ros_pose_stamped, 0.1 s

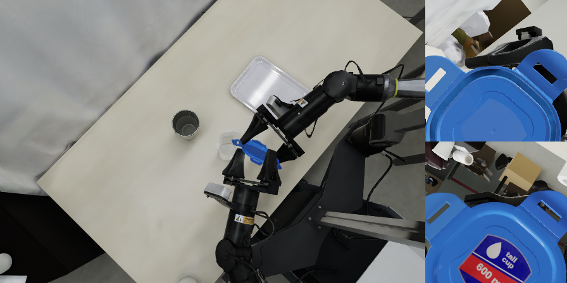R 228 35 329, 13 94 -33, -85 -6 -52, 88. L 228 52 342, 50 -87 1, -50 -27 82, 98. Camera 240 174 965, 13 -13 -98, -73 -69 -1
right_pose: {position: {x: 0.2282, y: 0.0346, z: 0.3286}, orientation: {x: -0.688, y: 0.436, z: 0.238, w: 0.529}}
right_gripper: {position: 0.0876}
left_pose: {position: {x: 0.2282, y: 0.0522, z: 0.3418}, orientation: {x: 0.702, y: -0.029, z: 0.380, w: 0.602}}
left_gripper: {position: 0.0978}

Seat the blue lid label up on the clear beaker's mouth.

right_pose: {position: {x: 0.2288, y: 0.0350, z: 0.3335}, orientation: {x: -0.687, y: 0.433, z: 0.236, w: 0.533}}
right_gripper: {position: 0.0802}
left_pose: {position: {x: 0.2273, y: 0.0535, z: 0.3404}, orientation: {x: 0.703, y: -0.030, z: 0.380, w: 0.600}}
left_gripper: {position: 0.0994}
